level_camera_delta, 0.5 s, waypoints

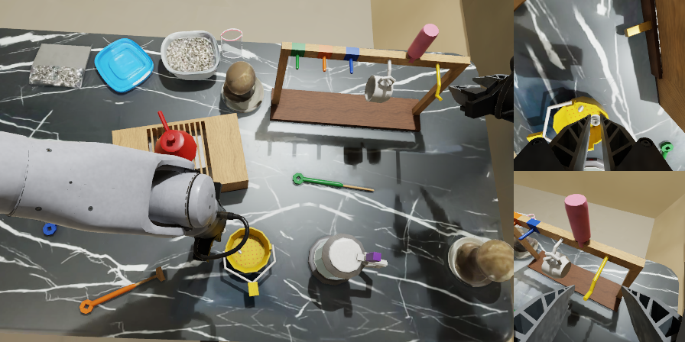R 391 576 346, -25 70 66, 94 0 35, 49. L -35 763 118, 21 98 -4, 15 1 99, 10. Camera 854, 4 95 30, 100 -4 0

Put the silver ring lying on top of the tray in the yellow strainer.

R500500500500500500501 L547527471500512494494
